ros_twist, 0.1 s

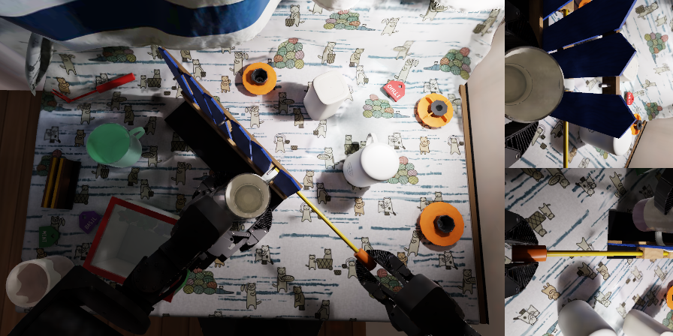R 75 -181 114, 41 30 -86, 71 -70 9, 20. L 191 37 136, 53 -53 -67, -70 -71 1, 80. Camera 157 24 691, 15 2 -99, 2 -100 -1

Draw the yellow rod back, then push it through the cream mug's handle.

right_twist: {linear: {x: -0.018, y: -0.020, z: -0.003}, angular: {x: -0.19, y: -0.16, z: -0.01}}
right_gripper: {position: 0.016}
left_twist: {linear: {x: 0.000, y: 0.000, z: 0.000}, angular: {x: 0.00, y: 0.00, z: 0.00}}
left_gripper: {position: 0.040}
